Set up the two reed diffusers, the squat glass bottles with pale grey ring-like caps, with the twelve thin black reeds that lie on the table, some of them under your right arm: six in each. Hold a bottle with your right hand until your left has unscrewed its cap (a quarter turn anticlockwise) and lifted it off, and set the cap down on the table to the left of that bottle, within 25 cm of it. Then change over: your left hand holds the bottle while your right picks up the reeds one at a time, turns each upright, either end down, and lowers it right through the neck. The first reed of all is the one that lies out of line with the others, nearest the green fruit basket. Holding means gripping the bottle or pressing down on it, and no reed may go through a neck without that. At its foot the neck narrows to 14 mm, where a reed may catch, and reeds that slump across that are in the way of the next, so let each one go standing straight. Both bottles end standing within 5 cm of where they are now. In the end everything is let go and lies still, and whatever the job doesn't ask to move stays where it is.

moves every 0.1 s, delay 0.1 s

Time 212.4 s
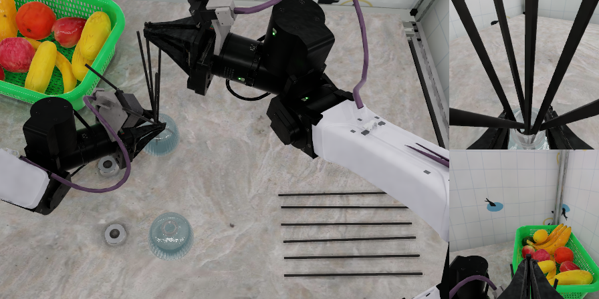C563 R482600341405499532532500595003 L483661340581519555556501417029

R495526509495500498500
R495525508495500498500
R496522507495500498500
R497519506496500498500
R497519506496500498500
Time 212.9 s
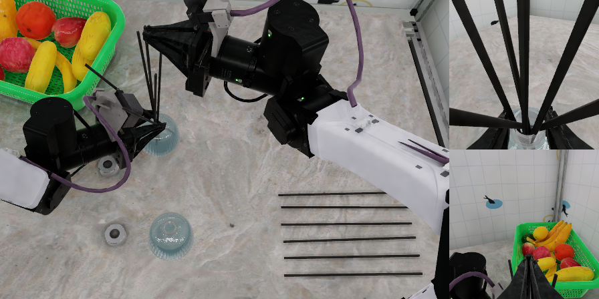C563 R482603342405500532532501595003 L483661340581519555556501417029

R497519506496500498500
R496519506496500498500
R496519506496500498500
R496519506496500498500
R497519506496500498500
R497519506496500498500
R497518506496500498500
R497518506496500498500
R497518506496500498500
R497517505496500498500
R497517505496500498500
R497517505496500498500
R498517505496500498500
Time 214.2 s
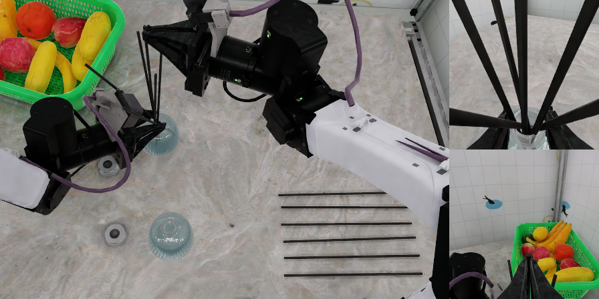C563 R481603342405499532532501595003 L483661340581519555556501417029

R498517504496500498500
R498516504496500497500
R498516504496500497500
R498516504496500497500
R498516504496500497500
R497516503496500497500
R498516503496500497500
R498516503496500497500
R498516504496500497500
R498516504496500497500
R498515504496500497500
R498515503496500497500
R498515503496500497500
R498515503496500497500
R498515503496500497500
R498515503496500497500
R498515503496500498500
R499514503496500498500
R499514503496500498500
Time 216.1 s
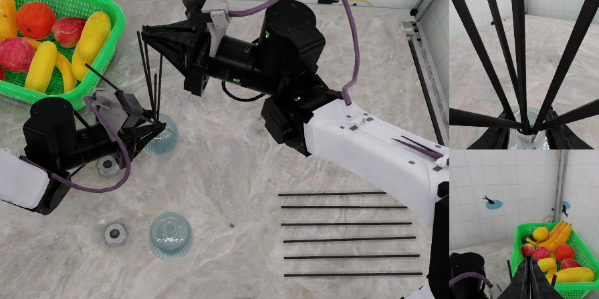C563 R481603342405499531531501595003 L483661340581519555556501417029

R500514503496501497500
R499513502496501497500
R500513502496501497500
R500513502496501497500
R500513503496501497500
R500516503495501497500
R499519504494501496500
R499521505494501496500
R499523505494501496500
R499525505493501496500
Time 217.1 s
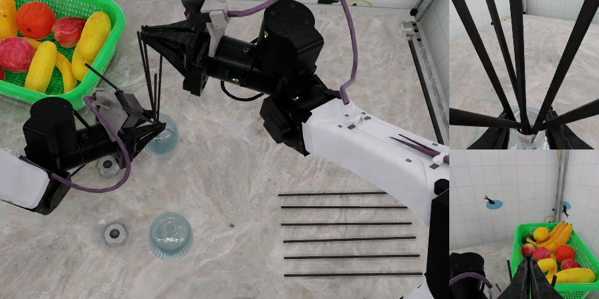C563 R481604343405499531531501595003 L483661340581519555556501417029

R499526505493501496500
R499525505493501495500
R499525505493501495500
R500525504493501495500
R500525504493502495500
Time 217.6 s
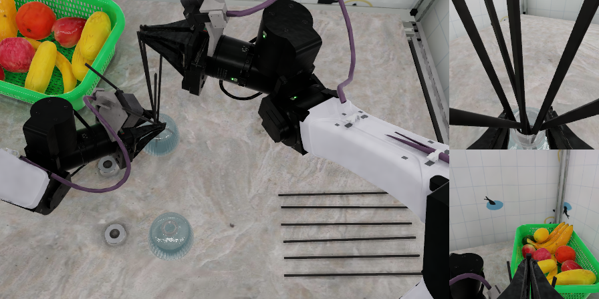C563 R480604343405498530530501595003 L483661340581519555556501417029

R500525503493502495500
R500525503493502495500
R501525504493502495500
R501525504493502495500
R501525504493502495500
R500525504493502495500
R501525504493502495500
R501524504493502495500
R501524504493502495500
R500523503493502495500
R500523503493502495500
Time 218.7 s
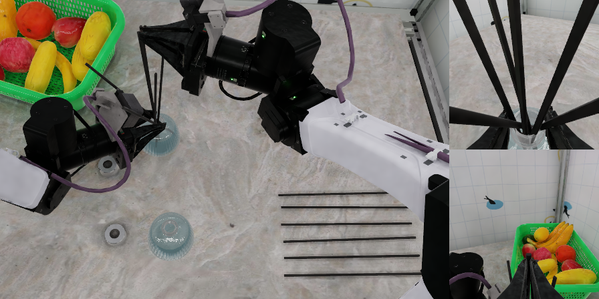C563 R480605343405499530530501595003 L483661340581519555556501417029

R501523503493502495500
R501522504493502495500
R501522504494502496500
R501522503494502495500
R501522503494502496500
R501521503494502496500
R501521503494502496500
R501521503494502496500
R501521503494502496500
R501520503494502496500
R502520503494502496500
R502520503494502496500
R501520503494502496500
R501520502494502496500
R501520502494502496500
R502520502494502496500
R502519502494502496500
R502519503494502496500
R501519502494502496500
R501519502494502496500
R501519502494502496500
R502519503494502496500
R504517499496502497500
R506515496497502498500
R506515496497502498500
R507515494498502499500
R507515493498501499500
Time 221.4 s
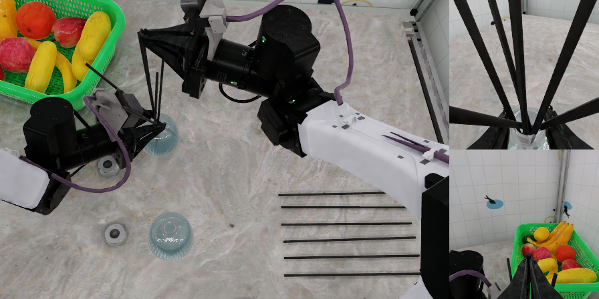C563 R481606342405497530530500595003 L483661340581519555556501417029

R507514493499501500500
R508512492499501500500
R508512491499501500500
R508512492499501500500
R507512494
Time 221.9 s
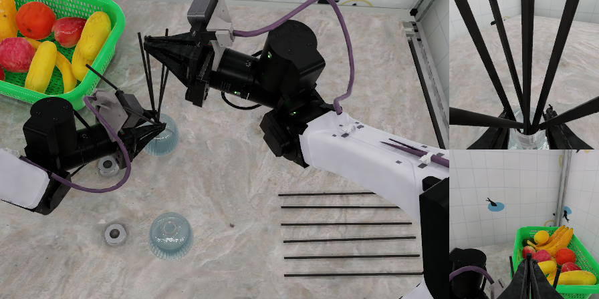C563 R482606340405493530530497595003 L483661340581519555556501417029

R505512496497501499500
R505511498496501498500
R504511498495501498500
R504511499495501498500
R504511499495501498500
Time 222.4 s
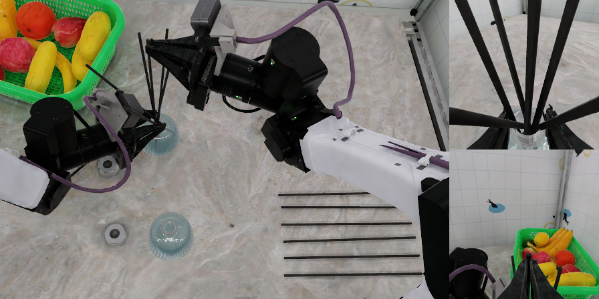C563 R482606339405492530530496595003 L483661340581519555556501417029

R504511499495501498500
R504511499495501498500
R504511499495501498500
R504511499495501498500
R504511499495501497500
R504511499495501497500
R504511499495501497500
R504506499495501497514
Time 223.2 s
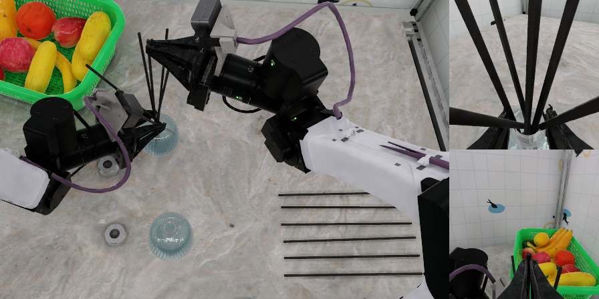C563 R483606339405491530530496595003 L483661340581519555556501417029

R504501499495501497510
R503498498497500498505
R502498496497500499500
R501497497
R501497497
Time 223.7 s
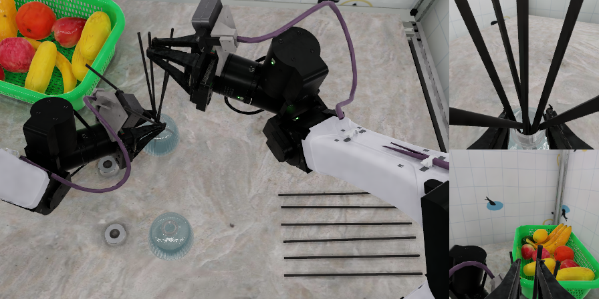C563 R483607340405494531532498595013 L483661340581519555556501417029

R501497497
R501497497
R501497497
R501497497
R501497497
R500497498
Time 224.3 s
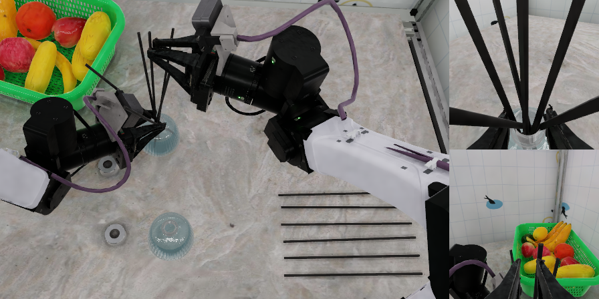C563 R483608340405495532532499595013 L483661340581519555556501417029

R500496498
R500496498
R501496498
R501496498501499500513
R500496498501499500513
R500496497501499501507
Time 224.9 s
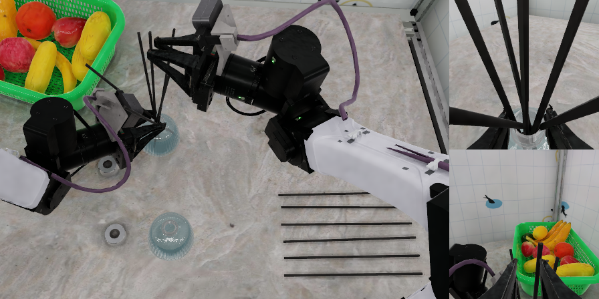C563 R484608340406496533533500594025 L483661340581519555556501417029

R499495497
R499495497
R499495497
R501494501
R503493504
R499492506
R495491508
R495491506
R496491505503498501500
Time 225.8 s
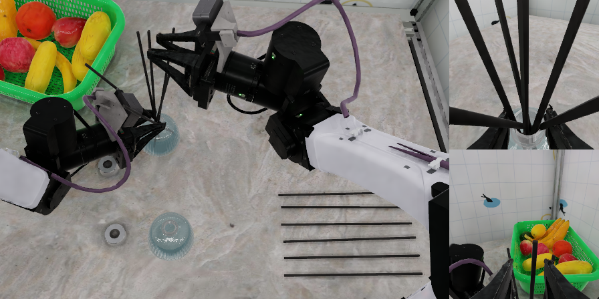C563 R484608342406498534534501594025 L483660340581519556557500418029

R497492503503498502495
R497491503503498502495
R497491503504498502493
R497491503504498502493
R497492503504498502493
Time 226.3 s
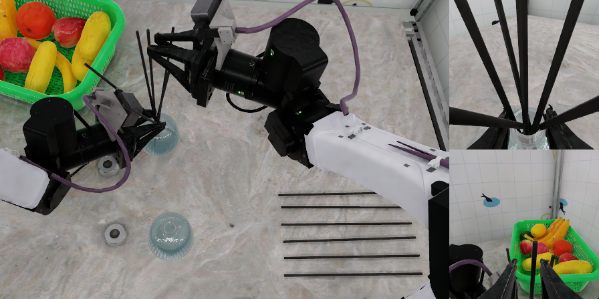C563 R484608342406498534534502594016 L483661340581519556557500418029

R497492502504498502493
R497492502504498502494
R497492502504498502495
R497492502504498502495
R497491502504498502495
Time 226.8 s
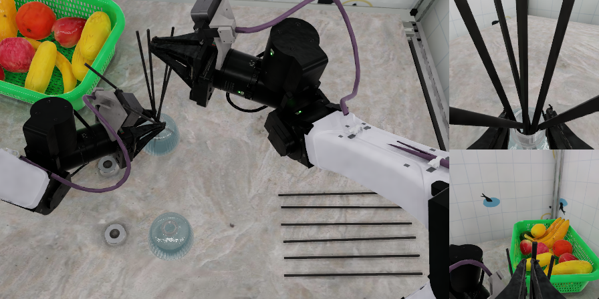C563 R483608342406498534534502594002 L483661340581519556557500418029

R498493502503498502500
R499494500503498502500
R499494499503498502500
R504493499503498502506
R509492498503498502500
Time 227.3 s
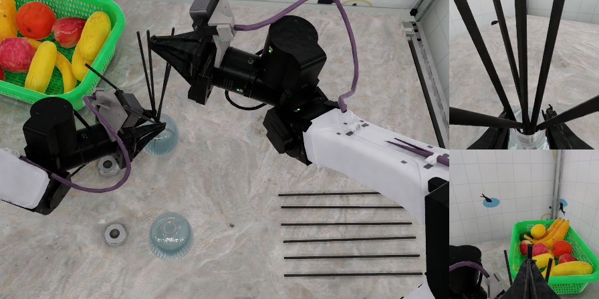C563 R483608343406498533533502594000 L483661340581519555556501417029

R513492498503498502500
R515491496503499502500
R511495494503498502500
R505499491504498502500
R501502489504497502500
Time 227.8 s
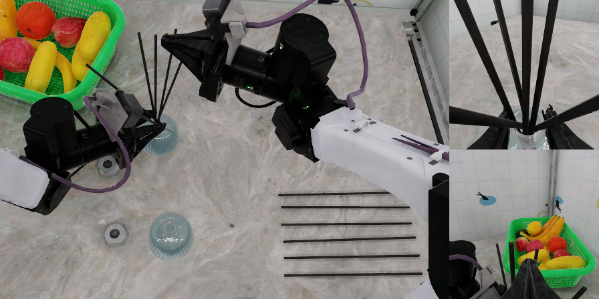C563 R488609345406498535535502594000 L483661340581519555556501417029

R499505489504497502500
R499505490503497502500
R498508491502497501500
R497511492500497501500
R497514493500497500500
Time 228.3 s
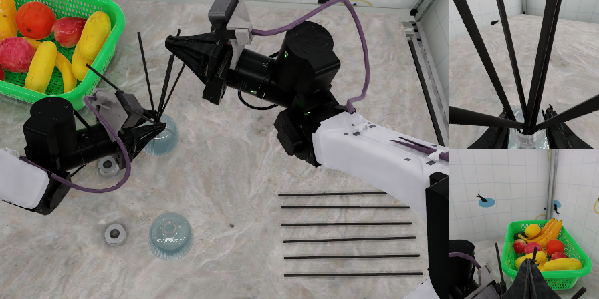C563 R489609344406495535535499594000 L483661340581519555556501417029

R496514493499497500500
R496517493498497500500
R496520493498497499500
R496521493498497499500
R496520493497497499500
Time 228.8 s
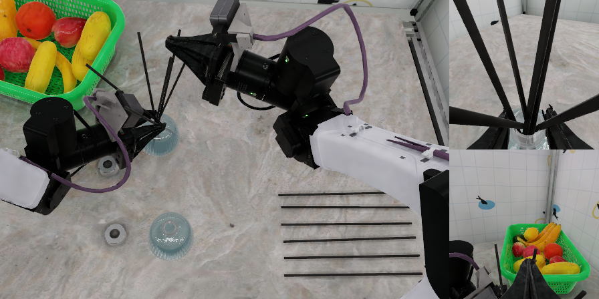C563 R489609344407492535535496594000 L483661340581519555556501417029

R495521493496497498500
R495521494495497498500
R496521494494497497500
R496521493494497497500
R495521493494497497500
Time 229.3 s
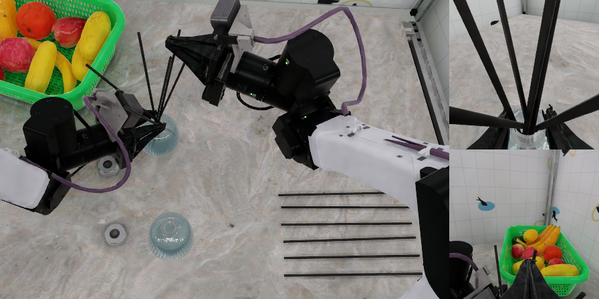C563 R489609344407491535535495593000 L483661340581519555556501417029

R495521493494497497500
R495521493494497497500
R496521493494497497500
R496521493494497497500
R495521493494497497500
R495521493494497497500
R496521494494497497500
R500500500500500500500
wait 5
R499501499500500500514
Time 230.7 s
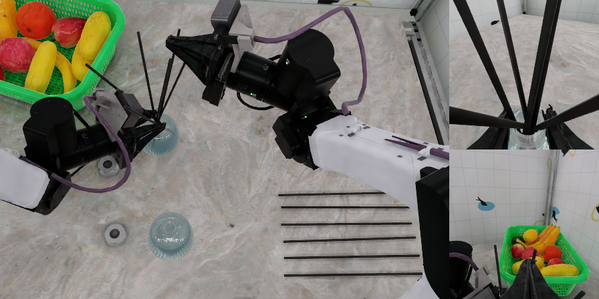C563 R489609344407491535535495593000 L483661340581519555556501417029

R499501499500500500513
R499501499500499500508
R498501498
R498501497
R498501497
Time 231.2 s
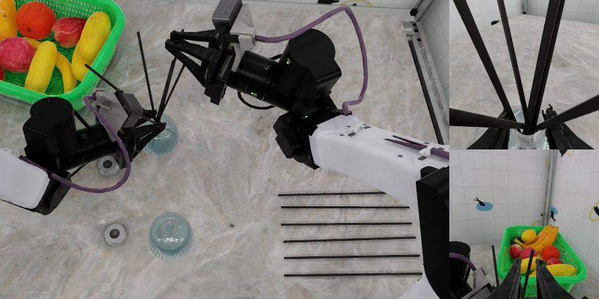C563 R489609345407491536536495593012 L483661340581519555556501417029

R509493492499499499500
R519484487
R527477482499498498500
R531478478500496493500 L500500500500500500530
R532474477503495490500 L500500500501500500530
R528470477507495490500 L488496493502500501519
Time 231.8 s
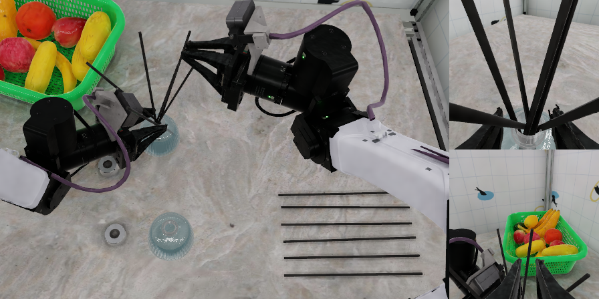C563 R496612343407503536536503593012 L483661340581519555556499417047

R523469478509494491500 L475491485
R519468482511494492500 L467486478503501502500
R513465487512495496500 L473480486506502501500
R514461487514495496500 L479478481507501501500
R515458486514495496500 L481481472506501502500
